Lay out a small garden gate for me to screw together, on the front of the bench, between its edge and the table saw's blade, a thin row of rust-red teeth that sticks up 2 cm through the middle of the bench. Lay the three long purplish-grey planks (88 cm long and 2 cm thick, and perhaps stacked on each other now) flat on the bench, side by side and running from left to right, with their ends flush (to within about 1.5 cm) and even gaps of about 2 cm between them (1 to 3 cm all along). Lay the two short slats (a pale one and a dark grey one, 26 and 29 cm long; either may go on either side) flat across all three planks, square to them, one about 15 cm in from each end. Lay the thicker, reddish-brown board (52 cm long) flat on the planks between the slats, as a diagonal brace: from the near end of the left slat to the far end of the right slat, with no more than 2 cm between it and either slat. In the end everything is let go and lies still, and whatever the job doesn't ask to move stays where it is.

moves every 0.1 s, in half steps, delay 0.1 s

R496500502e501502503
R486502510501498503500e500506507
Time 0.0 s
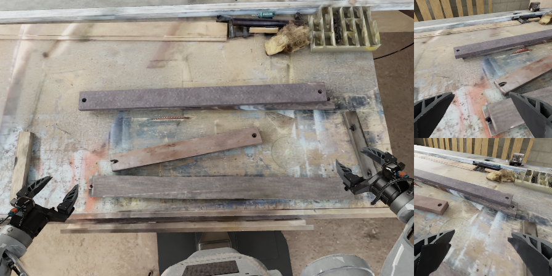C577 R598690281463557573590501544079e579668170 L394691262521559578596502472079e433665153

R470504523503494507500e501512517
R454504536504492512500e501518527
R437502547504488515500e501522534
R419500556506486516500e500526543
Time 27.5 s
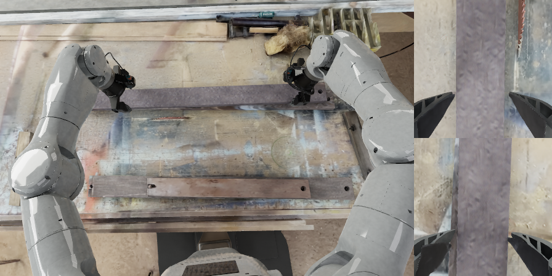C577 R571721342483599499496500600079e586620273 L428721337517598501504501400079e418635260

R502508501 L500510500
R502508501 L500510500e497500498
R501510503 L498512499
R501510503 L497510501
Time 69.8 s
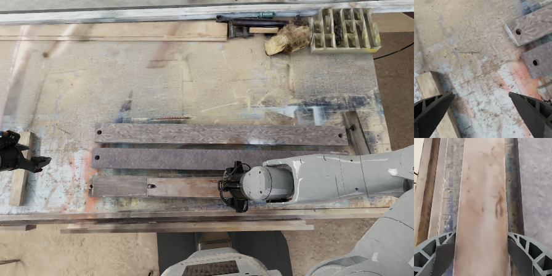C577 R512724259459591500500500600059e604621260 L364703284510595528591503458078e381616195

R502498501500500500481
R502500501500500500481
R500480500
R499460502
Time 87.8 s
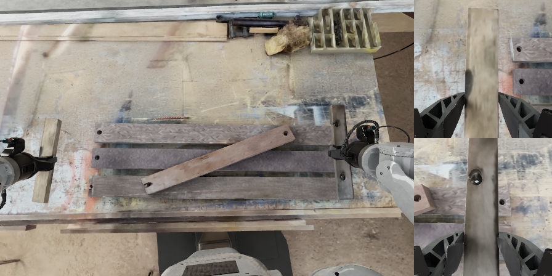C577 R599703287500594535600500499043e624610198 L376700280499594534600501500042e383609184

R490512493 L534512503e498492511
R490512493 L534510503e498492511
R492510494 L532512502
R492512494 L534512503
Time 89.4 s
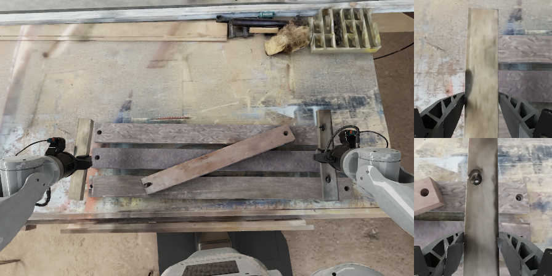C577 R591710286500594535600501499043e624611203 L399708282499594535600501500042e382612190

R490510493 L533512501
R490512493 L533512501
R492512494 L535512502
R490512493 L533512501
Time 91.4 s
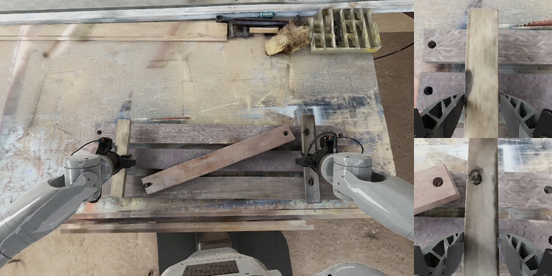C577 R581717284500594535600501499043e625614212 L427717284499594535600501500042e382624204

R494510494 L526510498
R494510494 L524508500
R496510495 L521508502
R496508495 L519508501
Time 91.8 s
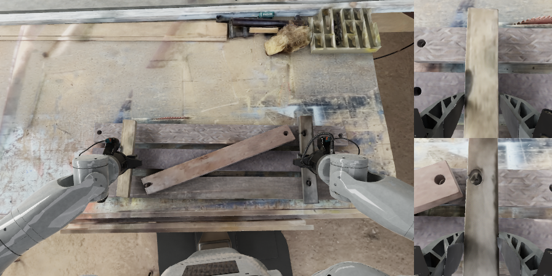C577 R579719284500594535600501499043e625615214 L431718285500594535600501499042e383628206

R498506496 L516508498
R499508494 L514508497
R499508494 L514506497
R499506494 L513506499
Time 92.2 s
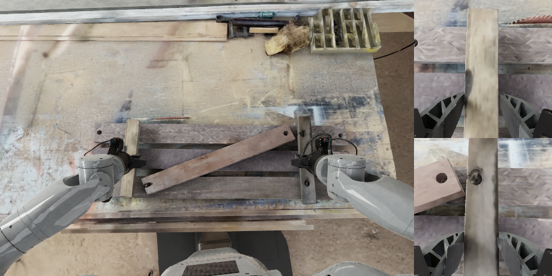C577 R578720284500594535600501499043e625615215 L433720285499594535600501500042e383630208

R499506497 L513506499
R499506497 L511506498
R502508497 L507506497
R505510496 L506508499
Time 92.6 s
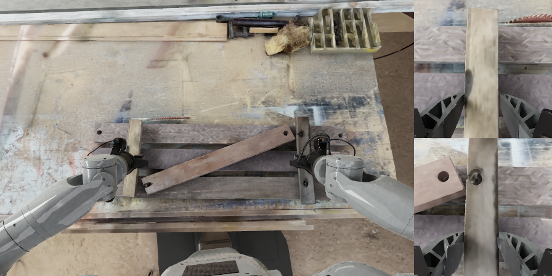C577 R578720284500594535600501499043e624615216 L435720285500594535600500499042e384631208

R505510496 L503510499
R502510497 L503512499
R501512498 L503512499
R501512498 L504510498
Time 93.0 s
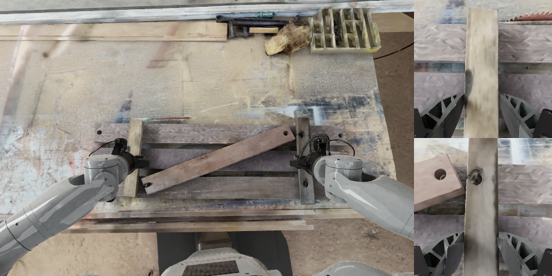C577 R578722284500594535600501498043e624616216 L435722285500594535600501500042e384632209

R502512497 L503510499
R502510497 L504510498
R502510497 L504510498
R502508497 L504508498
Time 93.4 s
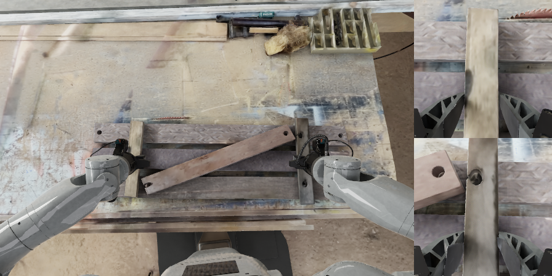C577 R578723284500594534600501499043e624616217 L435723285500594535600501500042e384633209

R502506497 L503504499
R502504497
R502502497
R502502497
R502504497
R501502498
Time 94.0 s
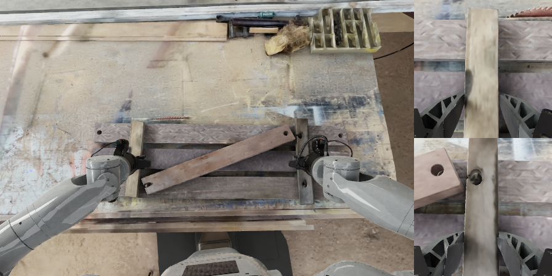C577 R578724283500594534600501499043e624616218 L435724284500594534600500500042e384633209

hold
hold
hold
R502500501500500500524 L500500500498502499525
R502500501500500500524 L500500500500502500525
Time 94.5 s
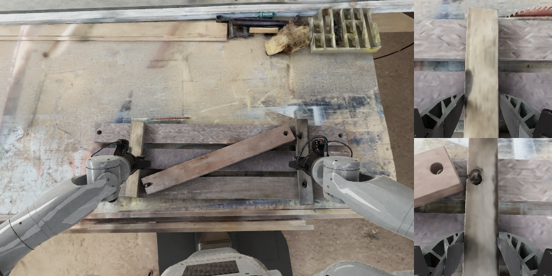C577 R578724283500594534600500499047e624616218 L435724284500594534600500499047e384633209

R500500500500500500519 L499500502500500500519
hold
hold
hold
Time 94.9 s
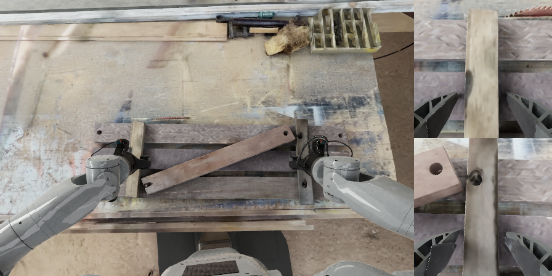C577 R578724283500594534600500499066e624616216 L435724284500594534600500499065e384632209

hold
R500474500 L500474500
R503448499500498500500 L498448499
R514444504503490499500 L483444503503510499500
R526456505503484499500 L474456502503518499500
R543458500500474500500 L453458498502526501500
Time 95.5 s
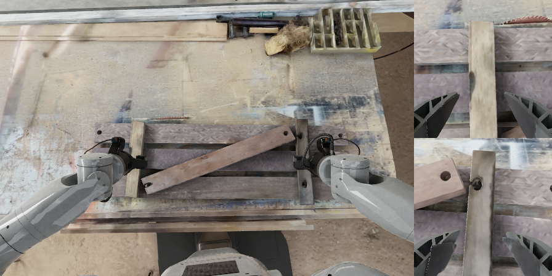C577 R580715282498594534600500506066e624613209 L433715284504594533600499492065e383626205

R558454500500466500500 L442454497502534501500
R571452502503466499500 L430452496501536503500
R571452502503466499500 L430454496501536503500
R570452499501466498500 L433454496502536501500
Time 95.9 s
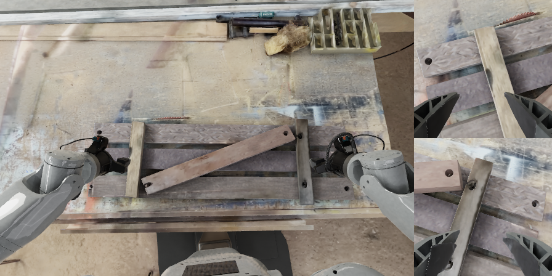C577 R591706282487594532594501534066e623608198 L422706283513594532593499464065e381616196

R570454496501464498500 L431454495502536501500
R570456496501464498500 L431454495501536503500
R570456496501464498500 L430452496501536503500
R570456496499464497500 L432452498502536501500
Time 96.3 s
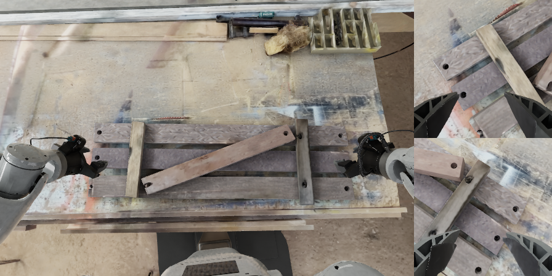C577 R603697281479594528581501559066e622604193 L410697281521594527579499439065e382610191

R568456495499464497500 L430454496500536500500
R555464496501472498500 L442464497500528500500
R546474500501478498500 L454470500502520501500e499486504
R537476498500478500500 L463474497501520503500e501488506
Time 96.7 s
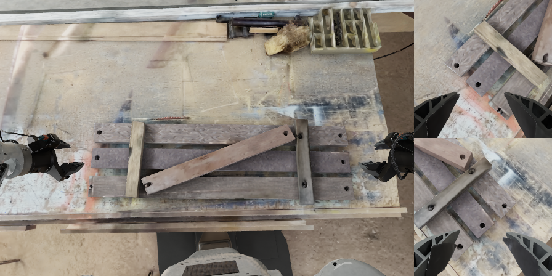C577 R614689280474594523565500576066e622601193 L400689281527594522564500423065e382608190

R537474498500478500500 L460476495499522502500
R524486500500488500500 L475486498500512500500
R511496502 L489496502
hold
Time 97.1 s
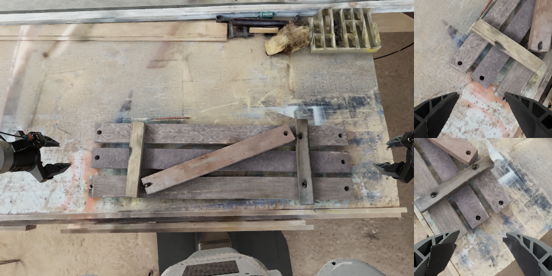C577 R619686280472594520558500581066e622601194 L395686280528594519557500418065e382608190

hold
hold
hold
hold
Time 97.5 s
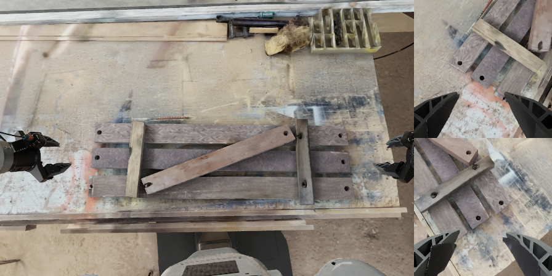C577 R619686280472594520558500581066e622601194 L395686280528594519557500418065e382608190

hold
hold
hold
hold
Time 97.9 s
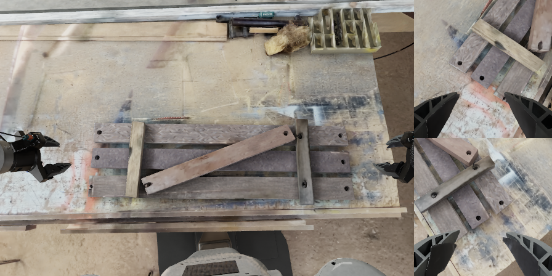C577 R619686280472594520558500582066e622601194 L395686280528594519557500418065e382608190

hold
hold
hold
hold
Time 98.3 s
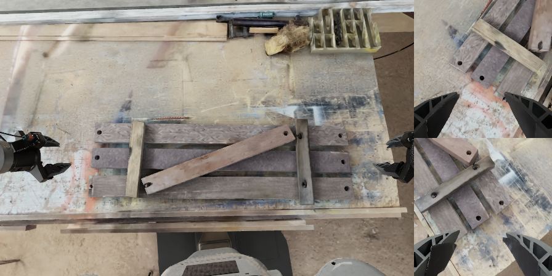C577 R619686280472594520558500582066e622601194 L395686280528594519557500418065e382608190

done
